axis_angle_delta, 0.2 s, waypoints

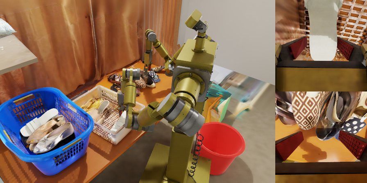R 412 -425 133, 0 -1 -100, 3 -100 1, 83. L 390 75 46, 0 1 -100, 99 -10 0, 74. Camera -71 994 966, 31 -76 -56, -93 -38 0

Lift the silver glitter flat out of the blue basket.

right position: 0.2 0.1 0.1
left rotation: -0.95 0.27 -0.19 0.1; gripper: 7.5
